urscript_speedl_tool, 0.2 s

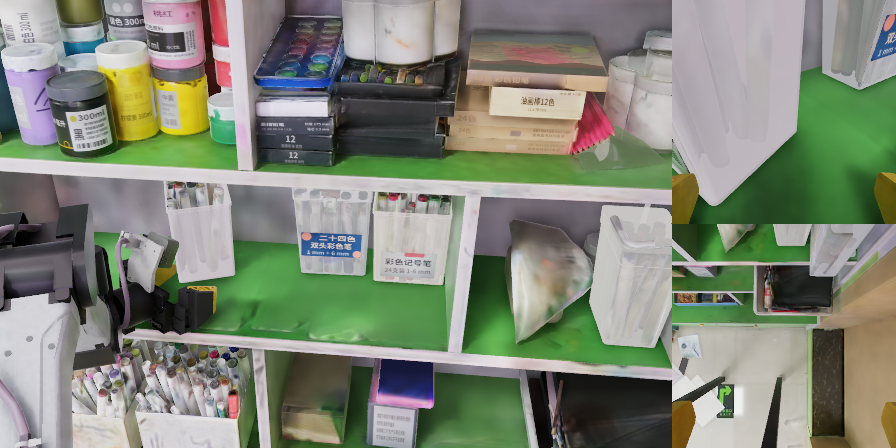R 362 261 451, 6 88 47, 99 -1 -11, 94. L -222 594 837, 62 16 77, 78 0 -62, 88. Camera 624, 0 51 86, 100 0 0

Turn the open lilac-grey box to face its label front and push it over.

speedl(in_tool([0.000, 0.000, 0.000, 0.00, 0.00, 0.00]), a=5) # right
rq_move(0) # right
speedl(in_tool([0.005, 0.116, 0.045, 0.08, -0.01, 0.00]), a=5) # left
rq_move(18) # left
